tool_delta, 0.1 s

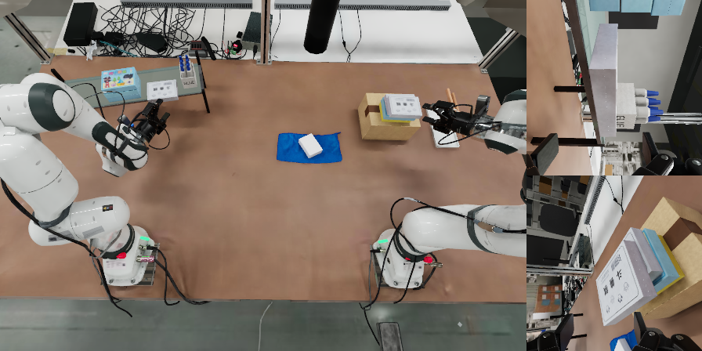R 645 892 667, -60 45 66, 42 88 -22, 67. L -397 991 755, 45 0 89, -2 -100 1, 88. Camera 1159, 2 91 40, 100 -2 0

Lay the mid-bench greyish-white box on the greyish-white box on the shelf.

R493514491523517513501 L500506495500503503501
